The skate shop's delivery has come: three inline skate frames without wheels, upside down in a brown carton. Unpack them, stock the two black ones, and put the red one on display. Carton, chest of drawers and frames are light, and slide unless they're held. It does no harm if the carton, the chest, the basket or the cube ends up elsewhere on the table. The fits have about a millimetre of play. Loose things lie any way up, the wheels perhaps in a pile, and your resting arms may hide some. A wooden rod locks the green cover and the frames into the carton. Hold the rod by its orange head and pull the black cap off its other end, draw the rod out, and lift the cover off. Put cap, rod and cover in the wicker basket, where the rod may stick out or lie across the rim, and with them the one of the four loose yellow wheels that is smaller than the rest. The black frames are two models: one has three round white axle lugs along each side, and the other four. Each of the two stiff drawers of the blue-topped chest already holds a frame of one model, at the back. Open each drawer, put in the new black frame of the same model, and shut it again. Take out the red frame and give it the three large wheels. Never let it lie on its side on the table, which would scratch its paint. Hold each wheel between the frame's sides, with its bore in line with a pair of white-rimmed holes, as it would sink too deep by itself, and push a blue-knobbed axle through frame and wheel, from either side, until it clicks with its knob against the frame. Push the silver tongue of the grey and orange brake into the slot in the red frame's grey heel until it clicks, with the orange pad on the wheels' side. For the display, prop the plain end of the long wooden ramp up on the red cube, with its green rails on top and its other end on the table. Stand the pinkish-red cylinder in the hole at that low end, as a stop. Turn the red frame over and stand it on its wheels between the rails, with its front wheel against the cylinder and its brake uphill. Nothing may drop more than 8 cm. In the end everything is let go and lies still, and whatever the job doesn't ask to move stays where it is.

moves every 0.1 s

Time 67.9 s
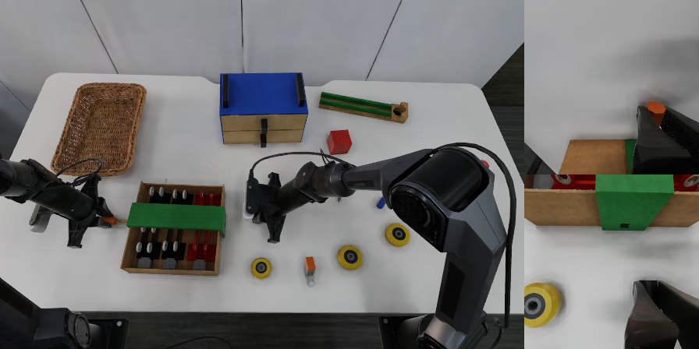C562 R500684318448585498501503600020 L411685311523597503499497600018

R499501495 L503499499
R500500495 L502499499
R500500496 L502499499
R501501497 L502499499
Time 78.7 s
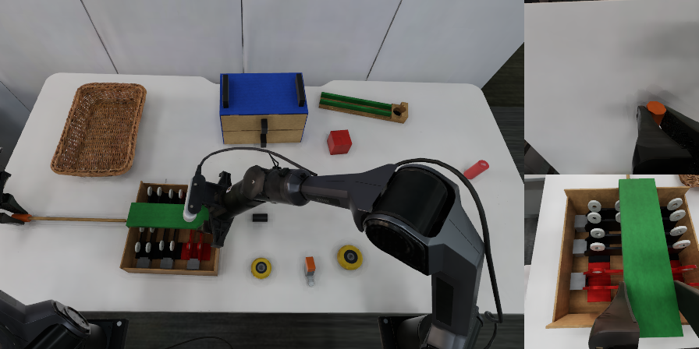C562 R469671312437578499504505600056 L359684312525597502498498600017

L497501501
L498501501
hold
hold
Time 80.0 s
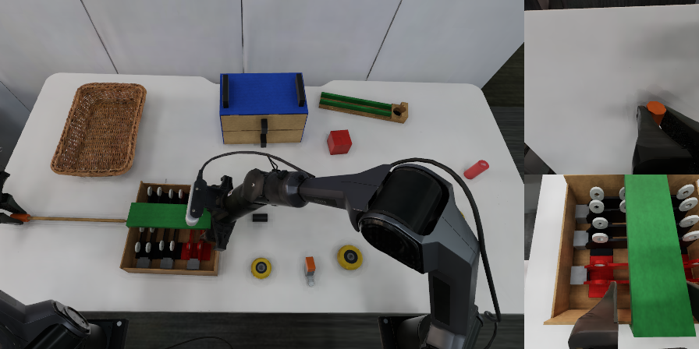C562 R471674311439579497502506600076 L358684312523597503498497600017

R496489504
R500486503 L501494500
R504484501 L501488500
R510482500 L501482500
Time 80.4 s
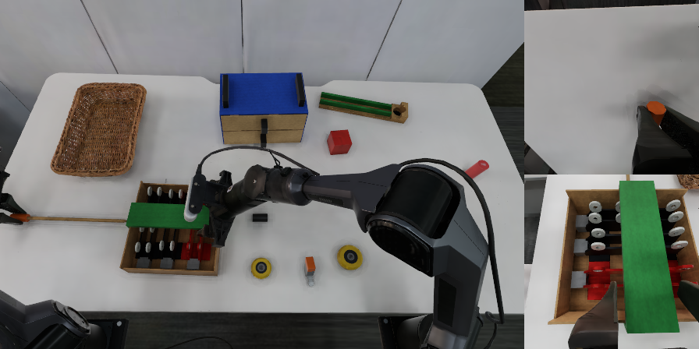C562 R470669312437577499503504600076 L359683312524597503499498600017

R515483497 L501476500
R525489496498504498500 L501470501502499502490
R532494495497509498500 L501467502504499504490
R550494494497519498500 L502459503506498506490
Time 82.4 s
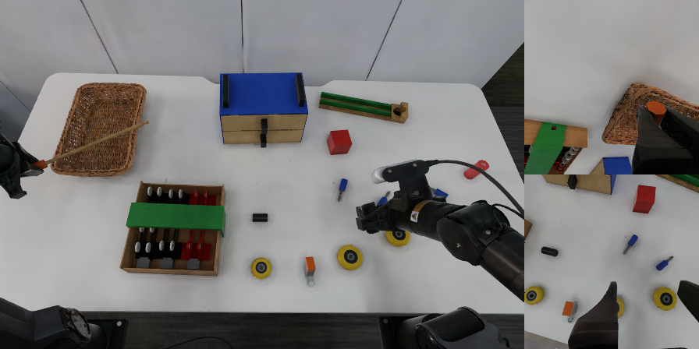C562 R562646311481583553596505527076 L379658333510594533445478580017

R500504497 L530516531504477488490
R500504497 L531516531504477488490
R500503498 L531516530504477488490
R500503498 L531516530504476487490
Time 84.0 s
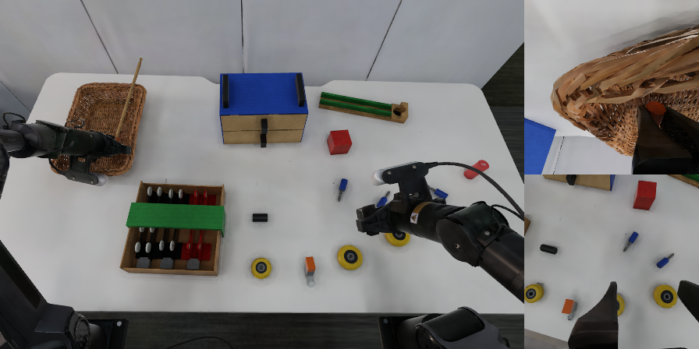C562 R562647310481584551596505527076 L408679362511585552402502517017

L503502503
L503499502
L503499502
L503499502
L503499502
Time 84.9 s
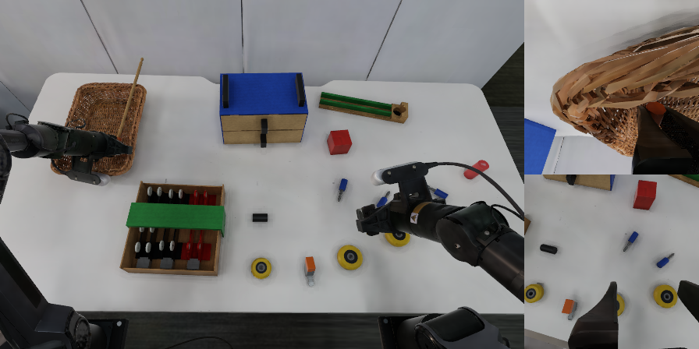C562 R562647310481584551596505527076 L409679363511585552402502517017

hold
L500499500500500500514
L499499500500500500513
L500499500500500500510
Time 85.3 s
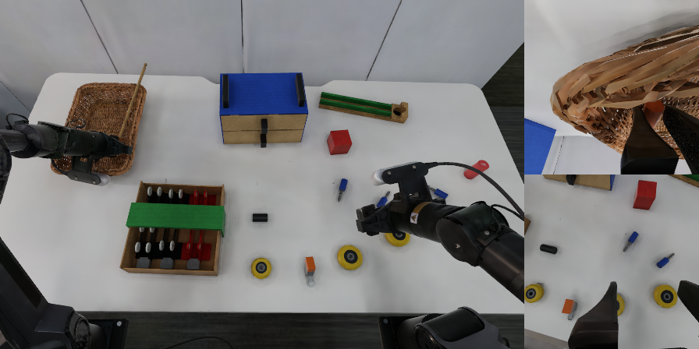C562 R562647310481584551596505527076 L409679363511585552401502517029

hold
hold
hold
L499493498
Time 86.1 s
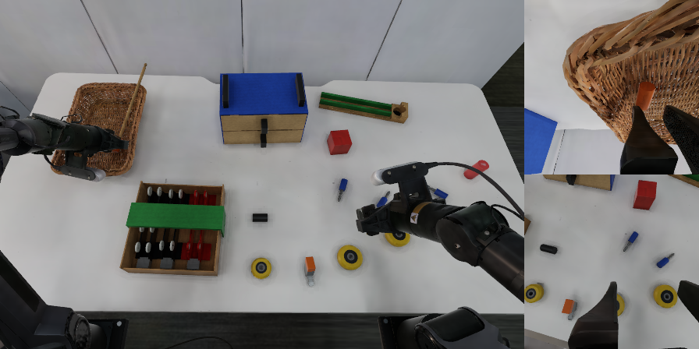C562 R562647310481584551596505527076 L408671362510584553402500518037

L514479483500514504537
L528478473502529510522
L540474465504542516500
L549472460505551519500
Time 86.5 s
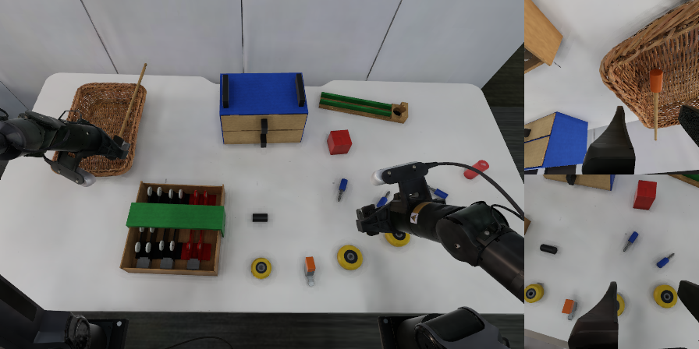C562 R562647310481584551596505527076 L414664356514584553409491540066

L552472459505555520500
L549482459506556518500
L546490460506556516500
L544498461506556514500
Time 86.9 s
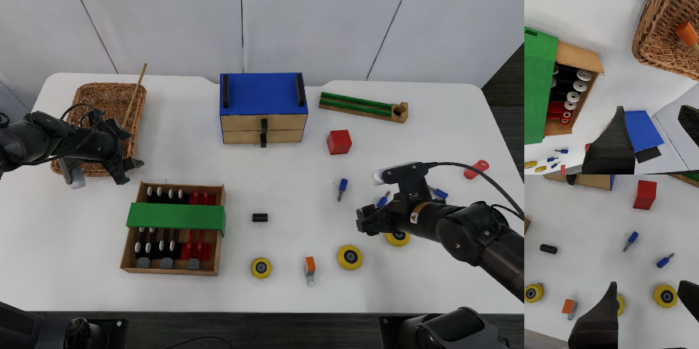C562 R562647310481584551596505527076 L431656343529585544460469586066

L544500462507556513500
L544501462507557513500
L543501462507557513500
L542501462507557513500
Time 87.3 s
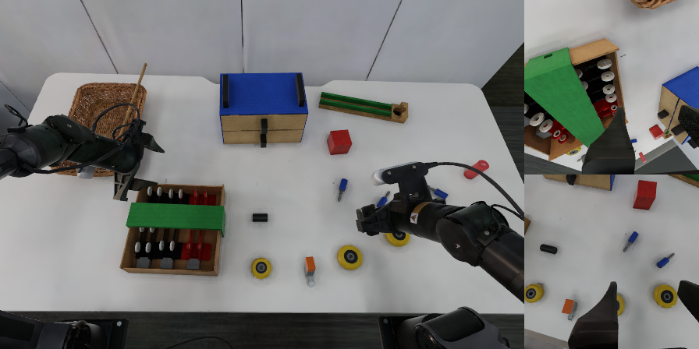C562 R562647310481584551596505527076 L445656334540587528523461589066

L541501461507557513500
L540501461507557513500
L540500462507556513500
L539499464508556513500
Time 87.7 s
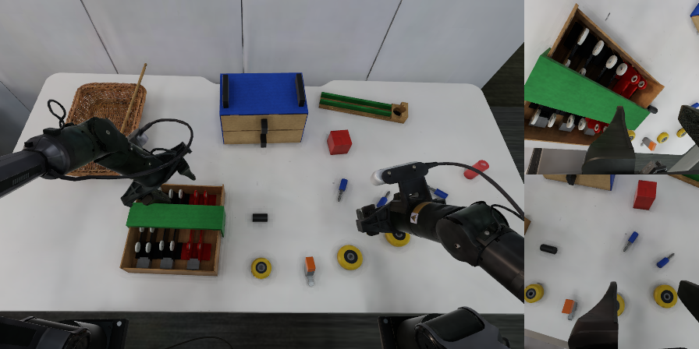C562 R562647310481584551596505527076 L460656323538592509576463553066

L539498466508556513500
L538498466508556513500
L537499466507556513500
L536502465507555514500
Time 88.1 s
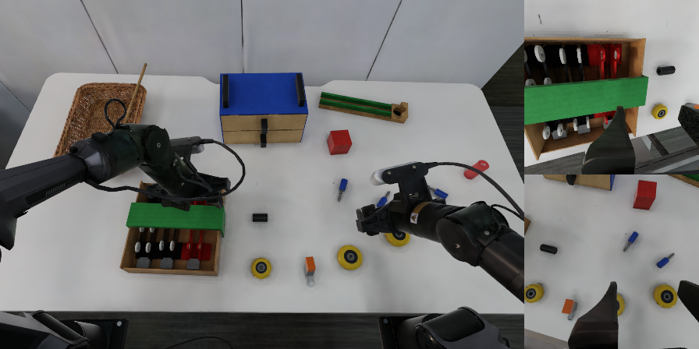C562 R562647310481584551596505527076 L475655313527596497596473493066

L536504465506555514500
L535511466504555514500
L534518467503555515500
L533529468501555516500
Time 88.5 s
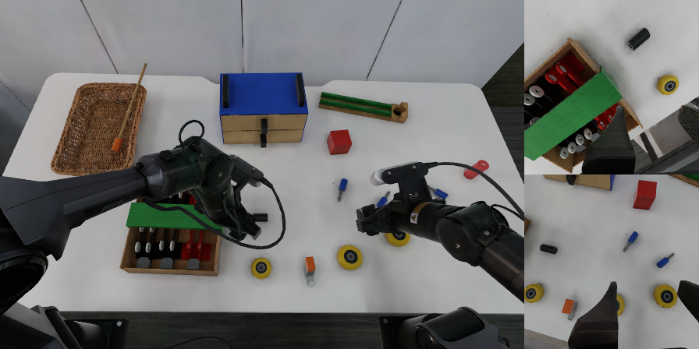C562 R562647310481584551596505527076 L490658303508599491576489435066

L532536469500554517500
L531539470499553517500
L530539471498553517500
L523530477499543514500
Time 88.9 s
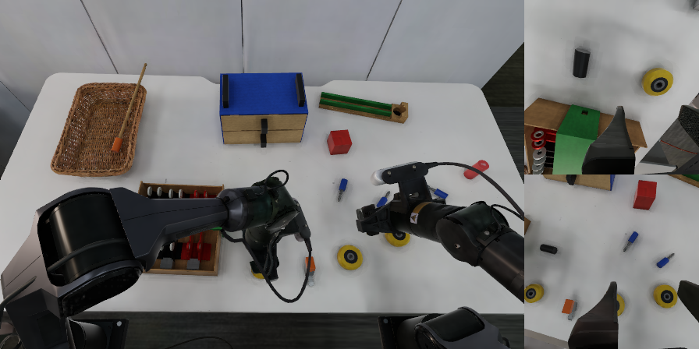C562 R562647310481584551596505527076 L503671293485599493527497404066

L516523482499533511500
L507512491499518507500
L501505497499508505500
L497502500499503503500
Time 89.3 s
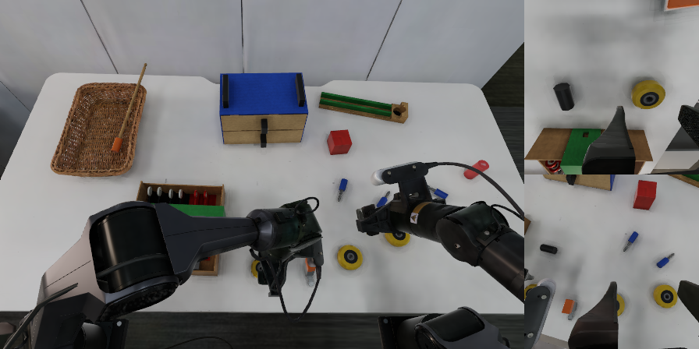C562 R562647310481584551596505527076 L507675289478598496506497400066

L496501500
L496501499
L496501499
L496501499
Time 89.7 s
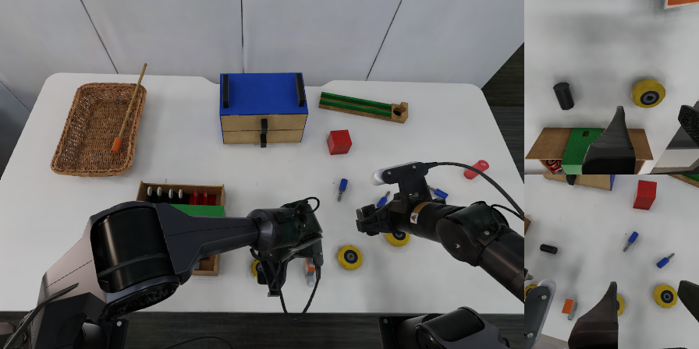C562 R562647310481584551596505527076 L506675289477597496506497400066

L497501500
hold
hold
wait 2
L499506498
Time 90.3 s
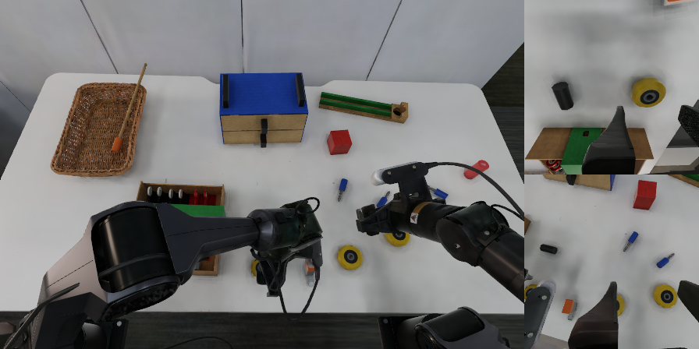C562 R562647310481584551596505527076 L506676289476597496505497400066

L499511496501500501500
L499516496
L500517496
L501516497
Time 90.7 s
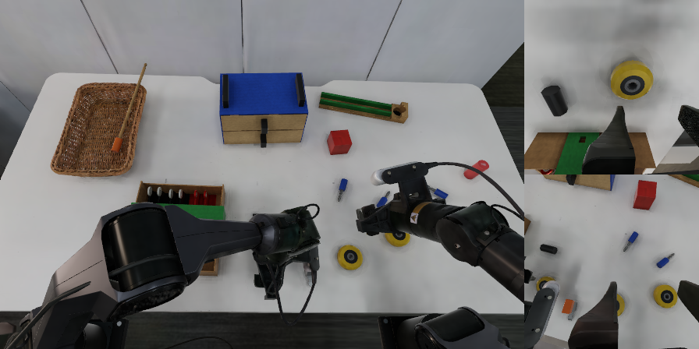C562 R562647310481584551596505527076 L505680288474597496504497400066

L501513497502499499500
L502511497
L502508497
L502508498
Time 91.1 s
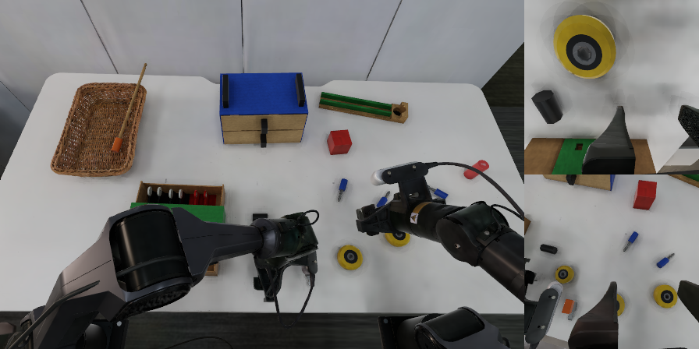C562 R562647310481584551596505527076 L504683288474597497505498400066

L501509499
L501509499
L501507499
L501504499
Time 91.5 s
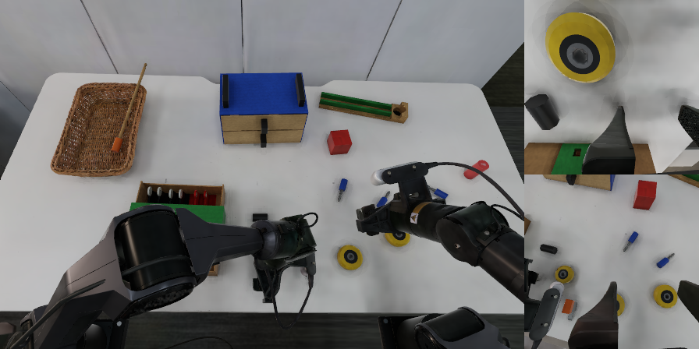C562 R562647310481584551596505527076 L504685288474597497504498400066

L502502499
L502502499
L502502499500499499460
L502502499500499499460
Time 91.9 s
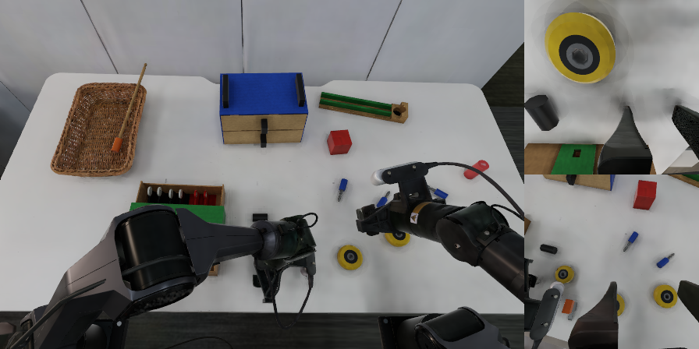C562 R562647310481584551596505527076 L504685288474597497504498400042

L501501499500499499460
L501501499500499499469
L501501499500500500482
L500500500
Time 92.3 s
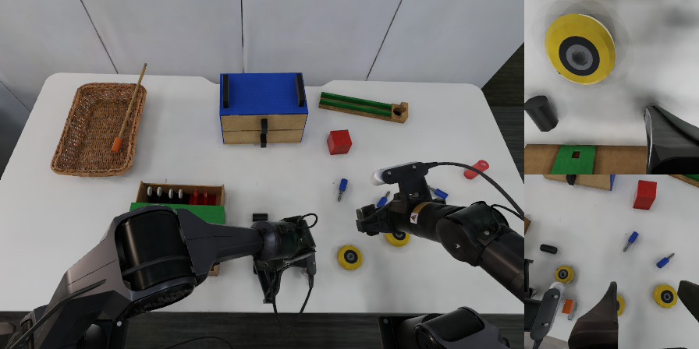C562 R562647310481584551596505527076 L504686287475597497505498400000

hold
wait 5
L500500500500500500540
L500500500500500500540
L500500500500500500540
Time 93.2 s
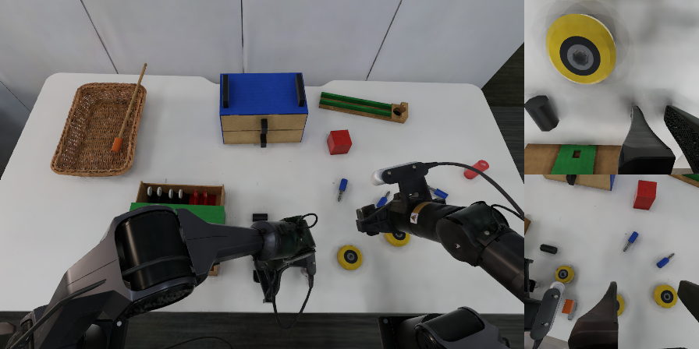C562 R562647310481584551596505527076 L504686288475597497505499400039

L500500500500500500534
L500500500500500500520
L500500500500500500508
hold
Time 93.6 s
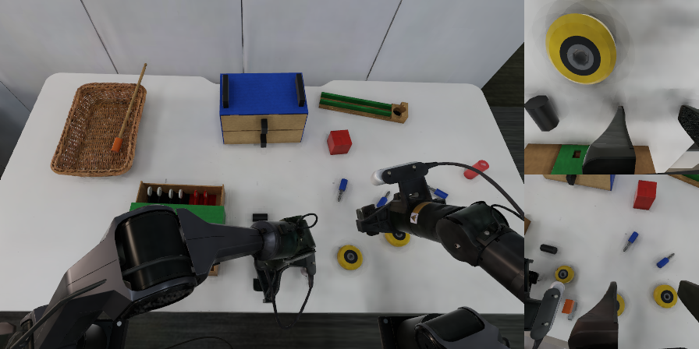C562 R562647310481584551596505527076 L504686288475597497505499400066

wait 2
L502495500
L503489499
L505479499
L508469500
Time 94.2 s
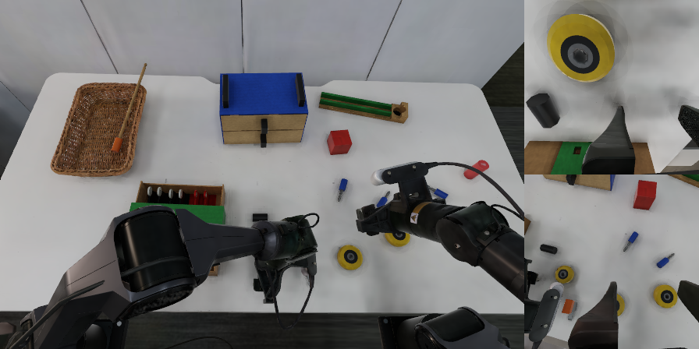C562 R562647310481584551596505527076 L505683288474596497505498400066

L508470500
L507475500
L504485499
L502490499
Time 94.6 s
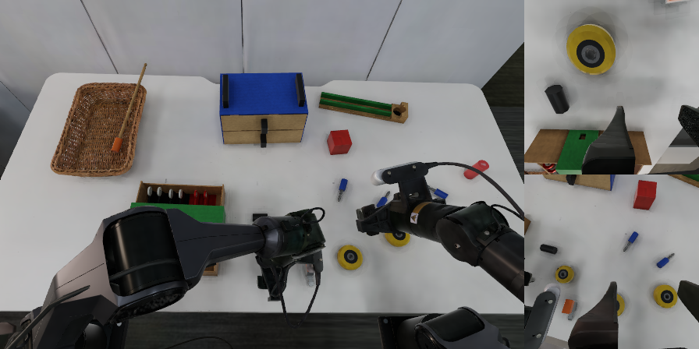C562 R562647310481584551596505527076 L506678288474596498505499400066

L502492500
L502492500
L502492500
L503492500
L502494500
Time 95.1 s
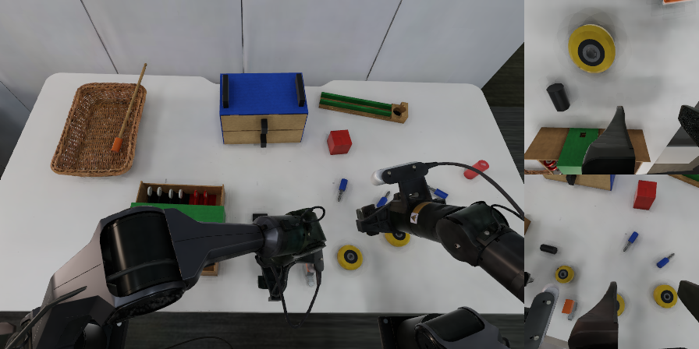C562 R562647310481584551596505527076 L506677288474597497505499400066

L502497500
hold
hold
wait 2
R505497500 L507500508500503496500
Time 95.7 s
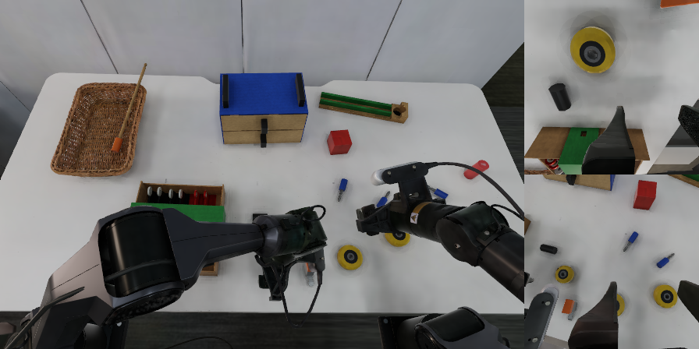C562 R562647310481584551596505527076 L507676288475597497505499400066

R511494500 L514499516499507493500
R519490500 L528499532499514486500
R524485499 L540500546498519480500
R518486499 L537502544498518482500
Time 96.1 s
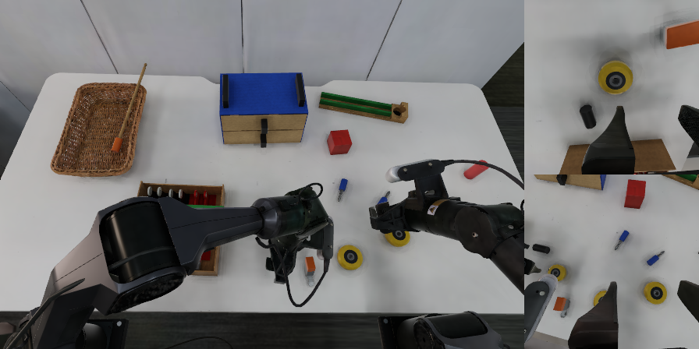C562 R569645311482584551596505526076 L516674297489599498488497401066

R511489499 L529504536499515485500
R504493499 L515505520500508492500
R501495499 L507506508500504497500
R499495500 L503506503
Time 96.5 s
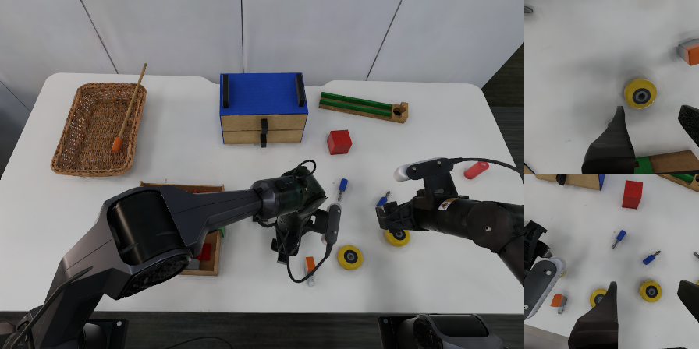C562 R571644311481584551596505527076 L521674303498600498478498402066

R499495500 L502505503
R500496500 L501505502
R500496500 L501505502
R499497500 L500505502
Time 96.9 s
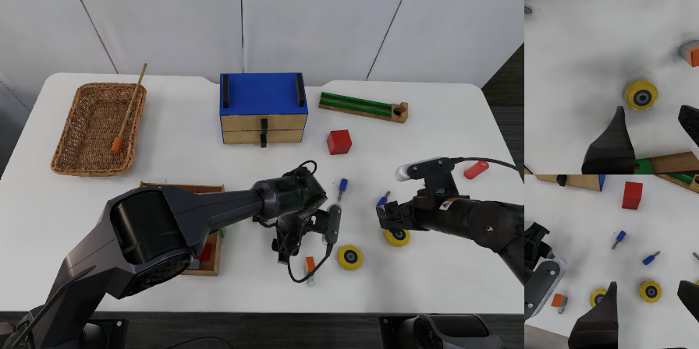C562 R571643311481584551596505527076 L521675304498600498478497402066

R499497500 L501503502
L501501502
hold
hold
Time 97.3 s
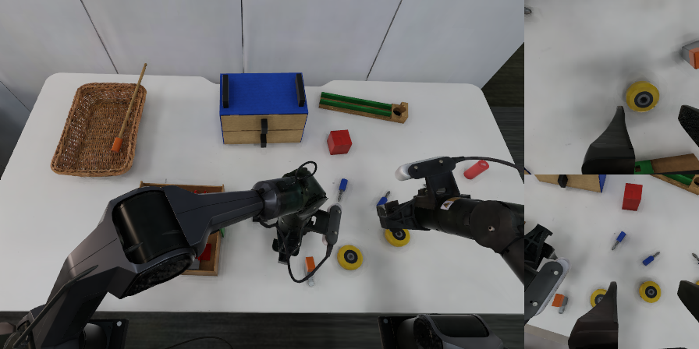C562 R571643311481584551596505527076 L522676304498600498478498402066

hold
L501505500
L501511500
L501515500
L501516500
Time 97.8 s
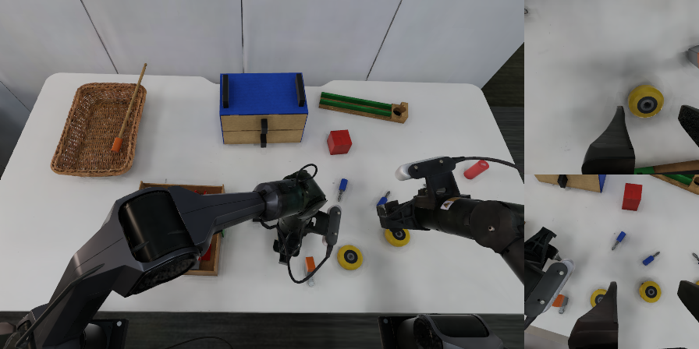C562 R571643311481584551596505527076 L522679304499600498478498402066

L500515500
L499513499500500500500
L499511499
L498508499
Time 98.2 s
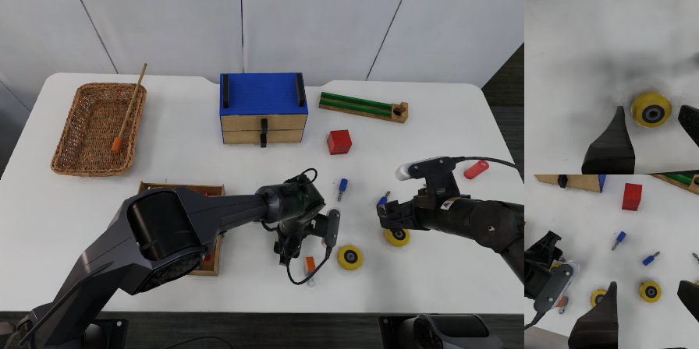C562 R571643311481584551596506527076 L523682304500600499478499402066

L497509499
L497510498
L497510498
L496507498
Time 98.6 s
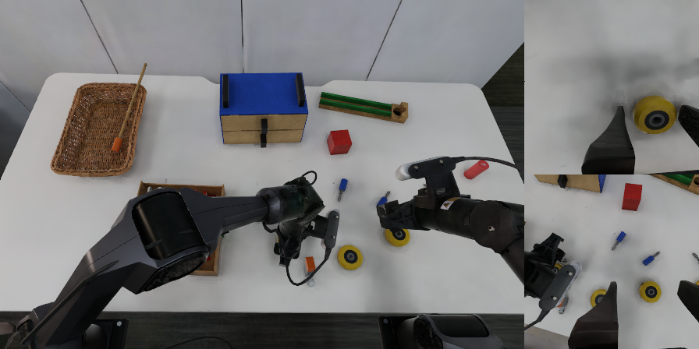C562 R571643311481584551596505527076 L523685304500600499478499402066

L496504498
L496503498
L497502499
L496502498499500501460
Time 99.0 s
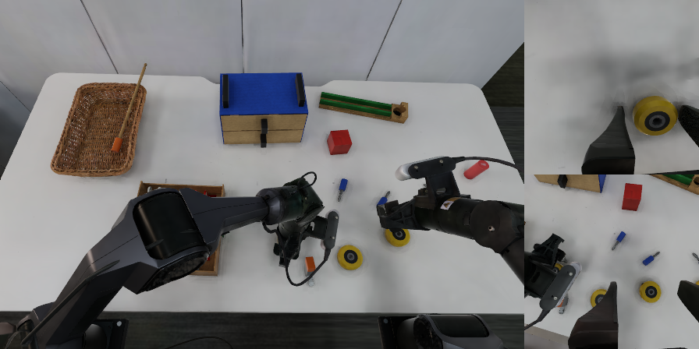C562 R571643311481584551596505527076 L523685304499600499478499402059

L497502499499500501460
L498501499499500500460
L498501499500500500460
L498501499500500500460
